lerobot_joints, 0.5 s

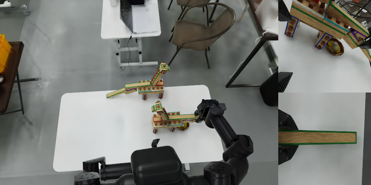R joints -35 -43 45 -64 -152 -6 -69, 454 -383 98, -1 9 -100, -100 -3 1, 31. L joints -25 19 -90 -104 22 51 43, 284 -117 107, 66 -38 -65, -75 -40 -53, 102. Camera 7 38 1464, 45 -2 -89, -7 -100 -1
{"right_j1.pos": -34.7, "right_j2.pos": -43.2, "right_j3.pos": 44.9, "right_j4.pos": -64.4, "right_j5.pos": -152.0, "right_j6.pos": -6.1, "right_j7.pos": -69.0, "right_grip.pos": 30, "left_j1.pos": -24.9, "left_j2.pos": 18.7, "left_j3.pos": -90.4, "left_j4.pos": -103.8, "left_j5.pos": 22.1, "left_j6.pos": 51.4, "left_j7.pos": 42.5, "left_grip.pos": 99}

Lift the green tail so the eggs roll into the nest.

{"right_j1.pos": -35.5, "right_j2.pos": -42.3, "right_j3.pos": 43.6, "right_j4.pos": -57.8, "right_j5.pos": -155.7, "right_j6.pos": 1.3, "right_j7.pos": -67.2, "right_grip.pos": 0, "left_j1.pos": -24.9, "left_j2.pos": 18.7, "left_j3.pos": -90.4, "left_j4.pos": -103.8, "left_j5.pos": 22.1, "left_j6.pos": 51.4, "left_j7.pos": 42.5, "left_grip.pos": 98}
